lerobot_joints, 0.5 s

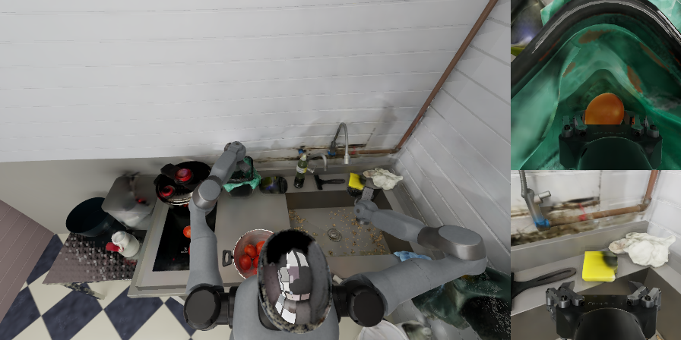R joints -128 -21 60 101 117 10 39, 598 -526 84, 77 -34 -53, -41 -91 0, 93. L joints 153 80 -86 -31 -21 -25 72, 704 156 47, 8 0 -100, -70 71 -5, 64. Camera -121 61 1114, 66 0 -75, -4 -100 -3
{"right_j1.pos": -128.0, "right_j2.pos": -20.5, "right_j3.pos": 59.8, "right_j4.pos": 101.2, "right_j5.pos": 117.0, "right_j6.pos": 9.6, "right_j7.pos": 38.5, "right_grip.pos": 91, "left_j1.pos": 152.9, "left_j2.pos": 79.8, "left_j3.pos": -85.9, "left_j4.pos": -31.1, "left_j5.pos": -21.0, "left_j6.pos": -24.6, "left_j7.pos": 72.4, "left_grip.pos": 63}

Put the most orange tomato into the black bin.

{"right_j1.pos": -128.0, "right_j2.pos": -20.5, "right_j3.pos": 59.8, "right_j4.pos": 101.2, "right_j5.pos": 117.0, "right_j6.pos": 9.6, "right_j7.pos": 38.5, "right_grip.pos": 92, "left_j1.pos": 152.4, "left_j2.pos": 79.3, "left_j3.pos": -85.9, "left_j4.pos": -32.3, "left_j5.pos": -20.8, "left_j6.pos": -24.0, "left_j7.pos": 72.0, "left_grip.pos": 74}
